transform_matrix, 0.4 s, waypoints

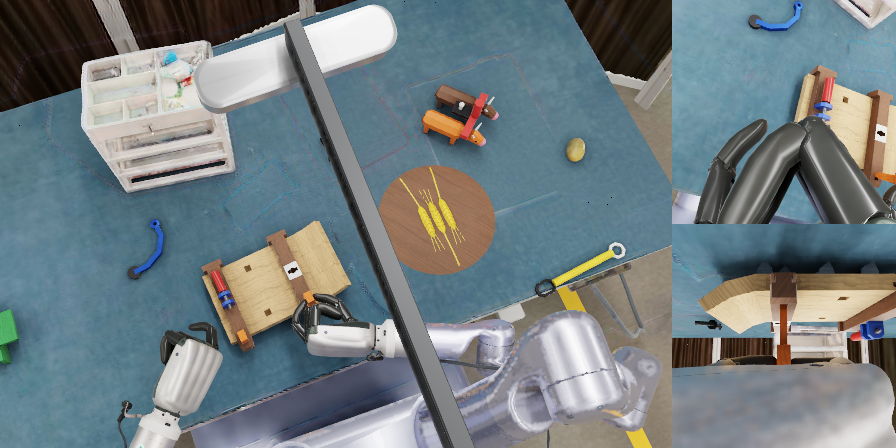R 277 -5 104, 86 12 -49, -13 99 2, 11, tips -11 99 106, -30 107 138, -31 74 86, -43 74 67, -58 71 57. L 277 200 150, 61 -6 -79, 32 -89 32, 26, tips 20 96 117, 44 114 141, 34 77 77, 47 83 63, 62 81 51. Camera -24 59 1262, 33 -12 -94, -35 -94 0
right matrix: -0.489 -0.130 0.863 0.277 -0.050 0.991 0.121 -0.005 -0.871 0.016 -0.491 0.104; gripper: 0.011; thumb: -0.011 0.099 0.106; index: -0.030 0.107 0.138; middle: -0.031 0.074 0.086; ring: -0.043 0.074 0.067; little: -0.058 0.071 0.057
left matrix: 0.720 0.324 0.613 0.277 0.449 -0.892 -0.057 0.200 0.528 0.317 -0.788 0.150; gripper: 0.026; thumb: 0.020 0.096 0.117; index: 0.044 0.114 0.141; middle: 0.034 0.077 0.077; ring: 0.047 0.083 0.063; little: 0.062 0.081 0.051

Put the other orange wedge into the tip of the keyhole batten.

right matrix: -0.494 -0.133 0.859 0.275 -0.054 0.991 0.122 -0.005 -0.868 0.013 -0.497 0.099; gripper: 0.000; thumb: -0.011 0.099 0.107
left matrix: 0.720 0.324 0.614 0.277 0.450 -0.891 -0.057 0.200 0.529 0.317 -0.787 0.151; gripper: 0.031; thumb: 0.020 0.096 0.116; index: 0.044 0.113 0.141
